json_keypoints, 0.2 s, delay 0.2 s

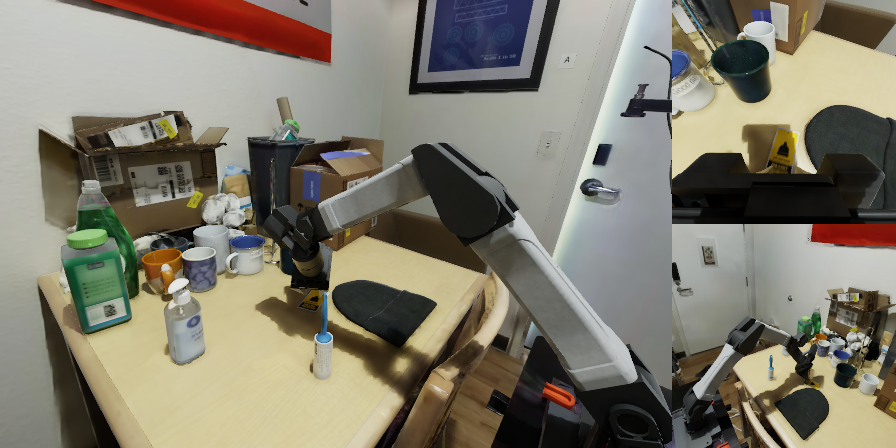R 532 -23 43, 42 -60 -68, -81 -59 2, 33. Camera 107 409 425, 61 -72 -33, -75 -66 5
{"arm": {"points": [482.2, 48.7, 125.3, 553.7, -7.4, 42.7, 511.1, -38.4, 43.7]}}

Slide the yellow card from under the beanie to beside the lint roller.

{"arm": {"points": [483.8, 47.8, 131.8, 555.2, -12.1, 51.6, 511.2, -42.1, 52.6]}}
